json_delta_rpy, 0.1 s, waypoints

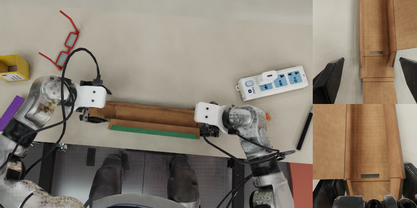R 262 -95 12, -3 68 -73, 100 2 -2, 51. L 262 138 47, 3 -62 -78, -100 -1 -3, 67. Camera 132 -12 852, 19 3 -98, 14 -99 0

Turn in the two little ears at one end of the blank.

{"right": {"position": {"x": 0.1, "y": -0.6, "z": -0.8}, "rotation": {"roll": 0.0, "pitch": -0.1, "yaw": 0.8}, "grip": 0.52}, "left": {"position": {"x": -6.6, "y": 2.3, "z": -6.7}, "rotation": {"roll": 0.4, "pitch": 2.0, "yaw": 0.7}, "grip": 0.84}}
